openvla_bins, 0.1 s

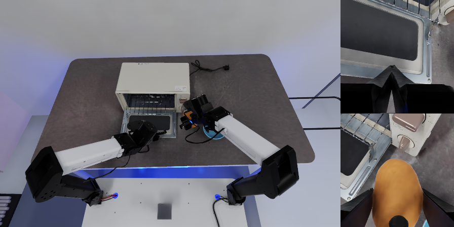R 99 23 850, -24 3 97, 88 -42 23, 59. L -75 90 859, 29 -15 95, 92 -24 -32, 0. Camera 865, -2 -54 -84

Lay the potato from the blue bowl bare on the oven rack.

123 128 128 129 129 130 128 124 128 127 130 125 128 0
